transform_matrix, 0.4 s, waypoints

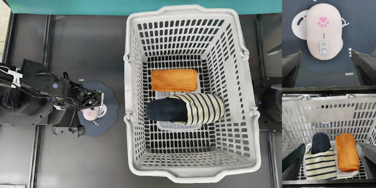R 0 -251 391, 0 93 -36, 100 0 0, 63. L -24 230 85, -2 3 -100, 0 100 3, 63. Camera -157 0 799, 24 5 -97, 3 -100 -4
right matrix: -0.004 1.000 0.001 0.000 0.364 0.000 0.931 -0.251 0.931 0.004 -0.364 0.391; gripper: 0.063
left matrix: -1.000 0.000 -0.015 -0.024 -0.001 1.000 0.027 0.230 0.015 0.027 -1.000 0.085; gripper: 0.063

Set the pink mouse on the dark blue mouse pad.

right matrix: -0.005 1.000 0.002 0.000 0.364 0.000 0.931 -0.251 0.931 0.005 -0.364 0.391
left matrix: -1.000 -0.002 -0.014 -0.024 -0.002 1.000 0.007 0.225 0.014 0.007 -1.000 0.113; gripper: 0.064
